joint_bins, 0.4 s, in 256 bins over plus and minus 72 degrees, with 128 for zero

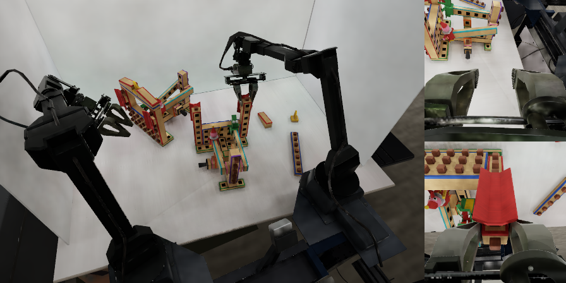R joints 6 34 -21 10 104 18, 400 -199 206, -49 11 -87, -21 -98 0, 31. L joints 13 14 2 -39 109 -67, 327 235 312, -38 -69 -62, -92 30 24, 44. Camera -220 190 828, 60 -24 -76, -38 -92 -1

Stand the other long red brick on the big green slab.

128 129 128 128 127 128 0 128 128 128 128 128 128 166
